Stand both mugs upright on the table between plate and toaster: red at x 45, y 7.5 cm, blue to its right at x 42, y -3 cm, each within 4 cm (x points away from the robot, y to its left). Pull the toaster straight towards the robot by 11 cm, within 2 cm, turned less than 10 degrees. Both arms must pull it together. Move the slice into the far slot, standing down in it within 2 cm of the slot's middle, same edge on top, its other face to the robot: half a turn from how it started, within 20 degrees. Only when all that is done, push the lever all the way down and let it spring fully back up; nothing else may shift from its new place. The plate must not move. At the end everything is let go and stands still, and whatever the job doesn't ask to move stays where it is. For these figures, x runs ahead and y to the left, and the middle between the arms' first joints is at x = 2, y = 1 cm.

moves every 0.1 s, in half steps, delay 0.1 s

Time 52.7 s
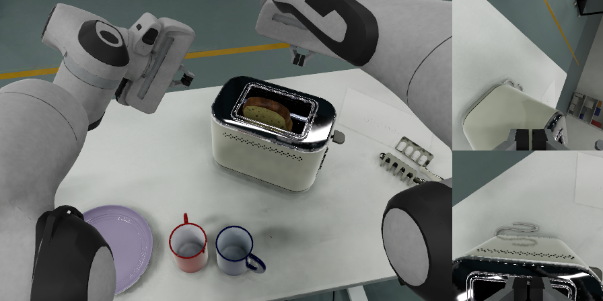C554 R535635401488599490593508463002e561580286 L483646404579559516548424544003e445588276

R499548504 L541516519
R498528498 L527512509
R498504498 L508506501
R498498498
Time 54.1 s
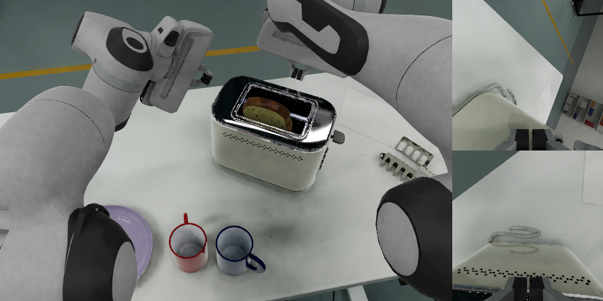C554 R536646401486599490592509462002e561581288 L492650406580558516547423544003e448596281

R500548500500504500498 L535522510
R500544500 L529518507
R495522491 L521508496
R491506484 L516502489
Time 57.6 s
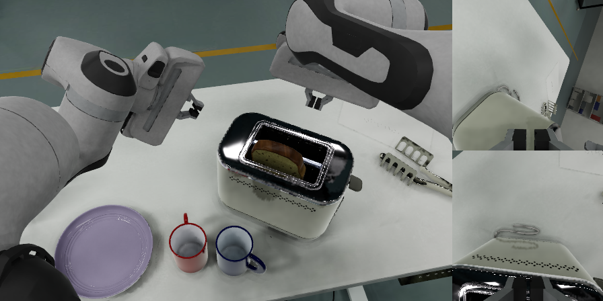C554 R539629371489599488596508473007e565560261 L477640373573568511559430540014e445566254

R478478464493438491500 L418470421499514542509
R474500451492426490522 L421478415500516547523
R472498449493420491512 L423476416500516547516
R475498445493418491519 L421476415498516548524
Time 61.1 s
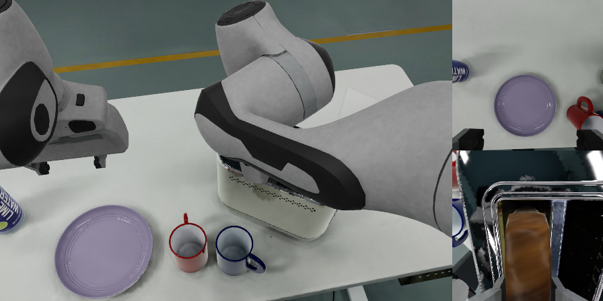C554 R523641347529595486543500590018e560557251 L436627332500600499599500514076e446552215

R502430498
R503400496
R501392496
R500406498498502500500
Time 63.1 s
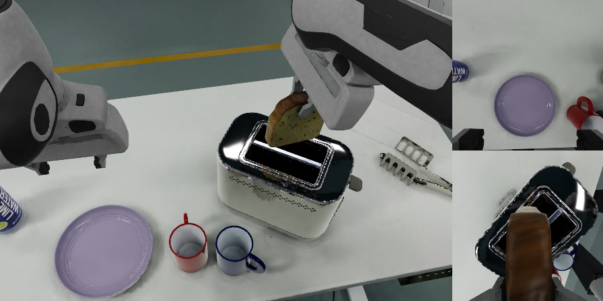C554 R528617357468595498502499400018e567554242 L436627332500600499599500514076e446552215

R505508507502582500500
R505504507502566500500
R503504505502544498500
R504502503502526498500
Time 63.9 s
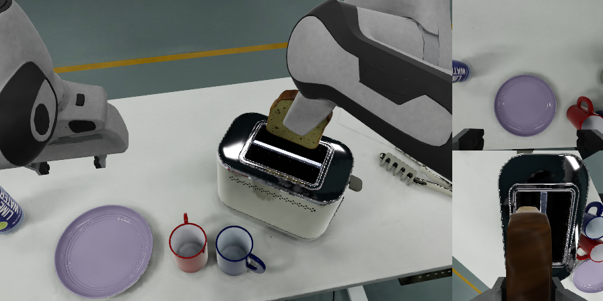C554 R528618359471595513457499410018e568553236 L436627332500600499599500514076e446552215

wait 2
R498510498
R498522498
R498540500
R499550504
R499566504
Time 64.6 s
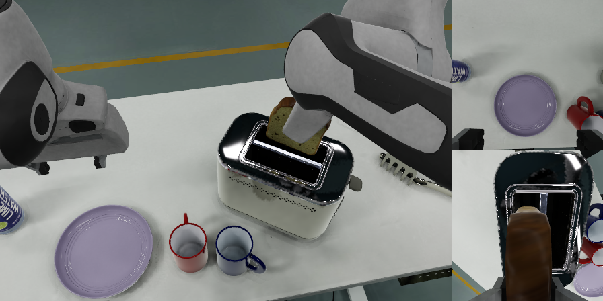C554 R528627358471595513457499410018e567553237 L436627332500600499599500514076e446552215

R497574504
R498568502
R497554504
R498532502
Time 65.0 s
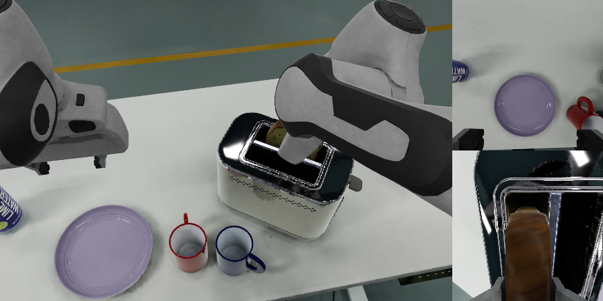C554 R528640359471595513457499410018e567553241 L436627332500600499599500514076e446552215

R498522502
R498510502502500500520
R500504502502500500520
R498502502500500500510
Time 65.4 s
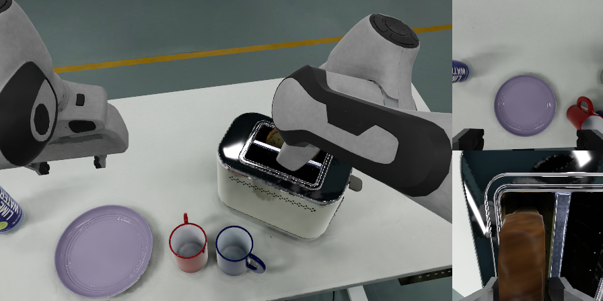C554 R528641359471595514457500410040e566554242 L436627332500600499599500514076e446552215

hold
hold
hold
hold
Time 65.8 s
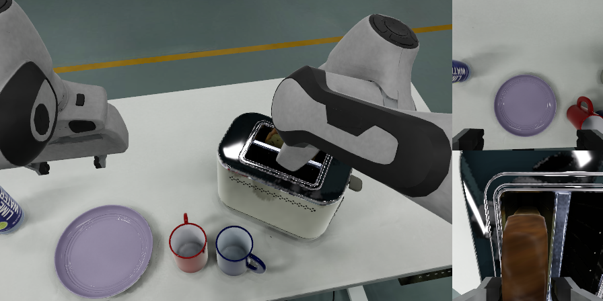C554 R528642359471595514457500410037e566553241 L436627332500600499599500514076e446552215

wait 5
R502484500
R502470500
R507446495500500502500
R512434490
R540452481505500509492
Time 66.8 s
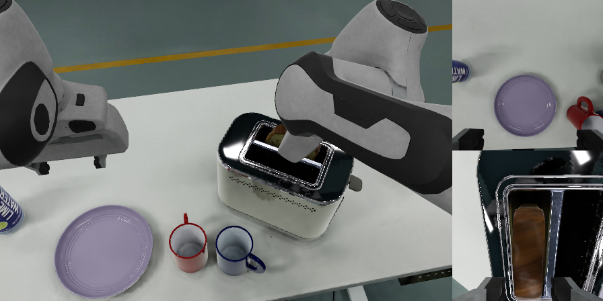C554 R529632359470594514457500410037e568553238 L436627332500600499599500514076e446552215

R564480471508498514492
R595504456510498522485
R605502447514500527492
R602512449514500527486
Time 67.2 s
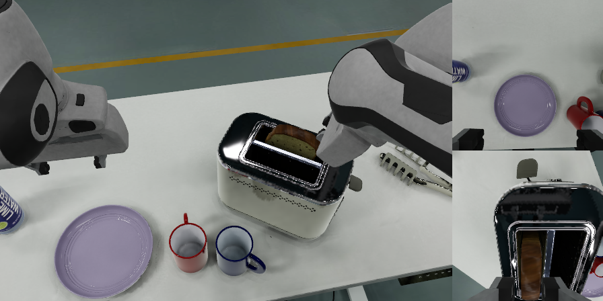C554 R547629352457588521457500410008e572552228 L436627332500600499599500514076e446552215

R593530453512498524500
R560564470509498518490
R540586481506500513500
R509596493
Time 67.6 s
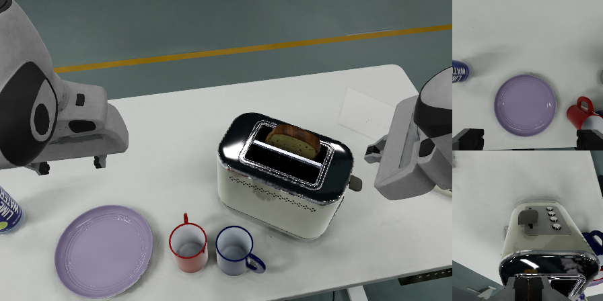C554 R562641344445579526457499410001e575552224 L436627332500600499599500514076e446552215

R497588504
R491556505
R496534501
R500510500
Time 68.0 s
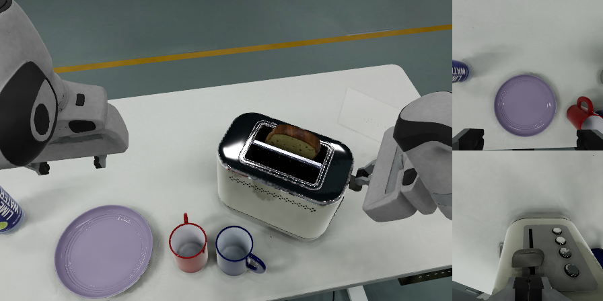C554 R561655345445579526457499410001e574552232 L436627332500600499599500514076e446552215

hold
hold
hold
hold
R500510498
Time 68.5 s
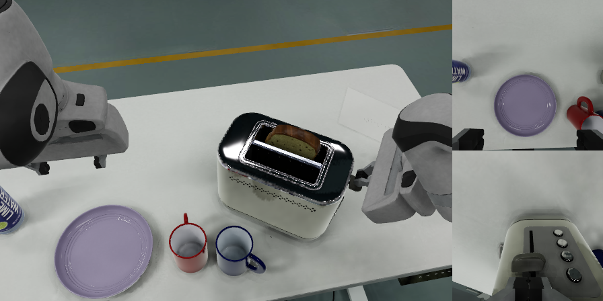C554 R561655345445579526457499410001e574552233 L436627332500600499599500514076e446552215

R500522498
R500542500
R500552502
R500560502
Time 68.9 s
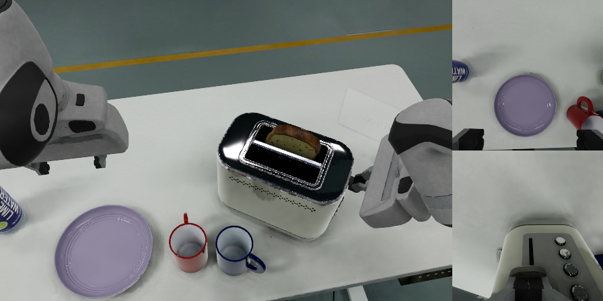C554 R561662344444579526457499410001e573553238 L436627332500600499599500514076e446552215

R500564500
R500552500
R500538500
R500522500
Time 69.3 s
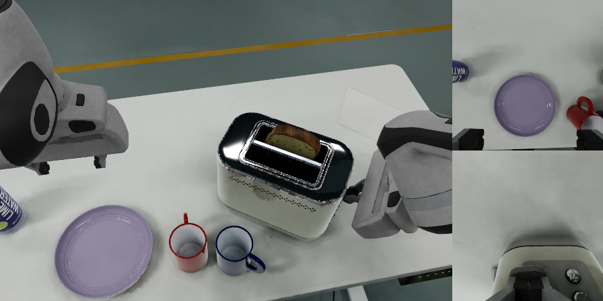C554 R561672344444579526457499410001e572554245 L436627332500600499599500514076e446552215

R500518500
R500510502
R500510500
R500510500
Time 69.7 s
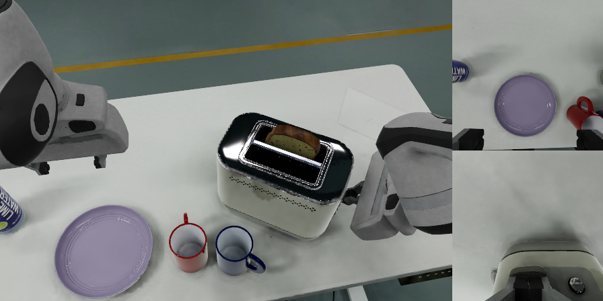C554 R561673345444579527457500410001e572554246 L436627332500600499599500514076e446552215

R500510498
R500510498
R500510498
R500510498
R500510498
R500510498
R500510498
R500510498
R500510498
R500510498
R500498498
R500484498
R500456498
R498432498
R501424494500498500514
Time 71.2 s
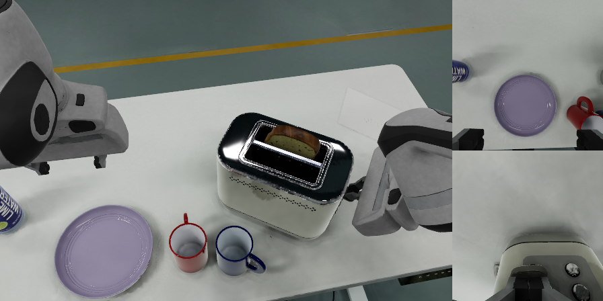C554 R561665345445579527457500410001e573553241 L436627332500600499599500514076e446552215

R503430492500498500506
R521434483498500500535
R539434476498500500528
R545434473498500500540
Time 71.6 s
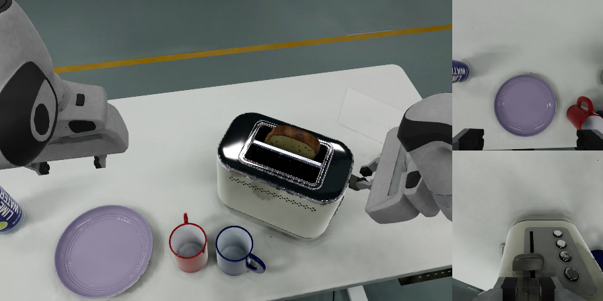C554 R565650343445579527457501410037e575552229 L436627332500600499599500514076e446552215

R539440476498500500531
R525462484498500500531
R516476491498500500514
R507494493498498500505
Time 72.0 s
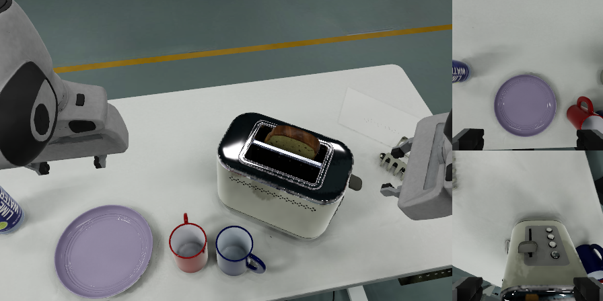C554 R571641340444578527457500410078e577552220 L436627332500600499599500514076e446552215

R501498496
hold
hold
hold
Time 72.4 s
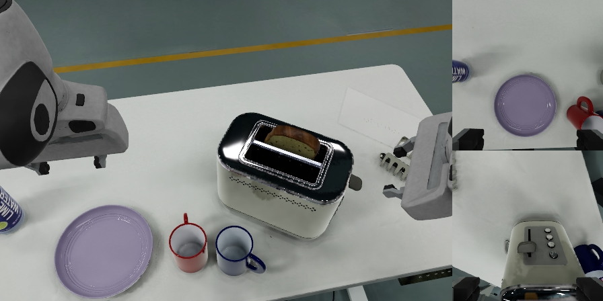C554 R571641340444579526457500410078e577552220 L436627332500600499599500514076e446552215

hold
hold
hold
hold
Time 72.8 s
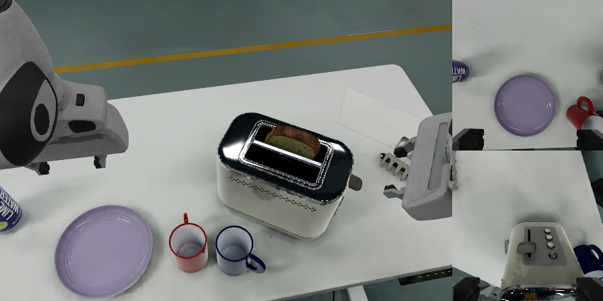C554 R571641340444579526457500410078e577552220 L436627332500600499599500514076e446552215

hold
hold
hold
hold
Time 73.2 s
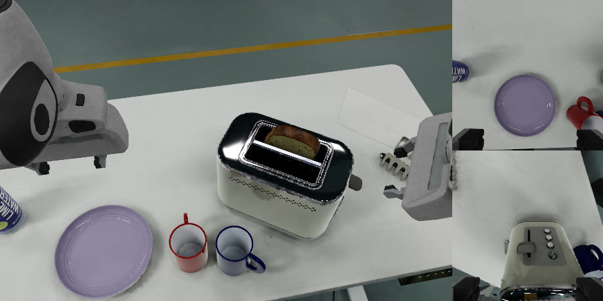C554 R571641340444579526457500410078e577552220 L436627332500600499599500514076e446552215

hold
hold
hold
hold
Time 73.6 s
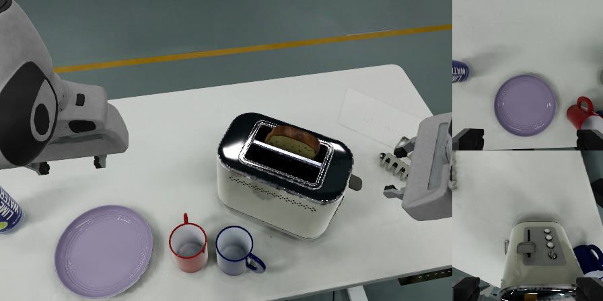C554 R571641340444579526457500410078e577552220 L436627332500600499599500514076e446552215

done
